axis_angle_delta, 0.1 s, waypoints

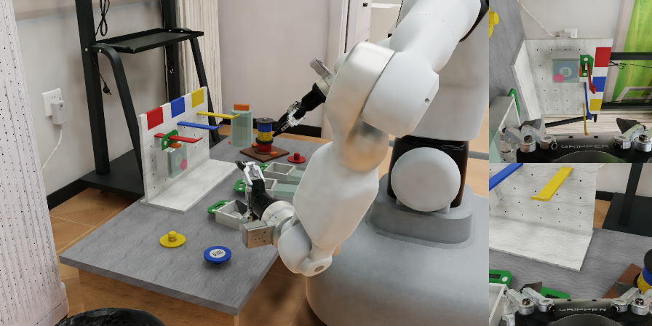R 453 -173 394, 71 22 -66, 28 -96 -2, 94. L 392 247 412, 76 -65 0, 0 0 100, 98. Camera -23 1165 877, 36 -85 -38, -92 -39 0

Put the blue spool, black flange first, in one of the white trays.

right position: 0.8 -9.6 2.0; rotation: -0.04 -0.97 0.22 4.6; gripper: 9.5
left position: 0.0 0.0 0.0; rotation: -0.54 -0.11 -0.84 0.4; gripper: 9.8
